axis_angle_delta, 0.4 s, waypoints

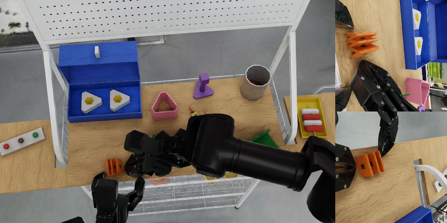R 453 140 116, 13 61 -78, 97 -24 -2, 0. L 442 161 99, 81 -15 -57, -18 -98 0, 94. Camera 146 60 1100, 43 -5 -90, -11 -99 0

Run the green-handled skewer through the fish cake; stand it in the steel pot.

right position: 0.9 -5.4 3.7; rotation: -0.14 0.31 -0.94 9.1; gripper: 2.1
left position: 0.2 0.7 1.5; rotation: -0.10 -0.30 0.95 6.1; gripper: 9.5
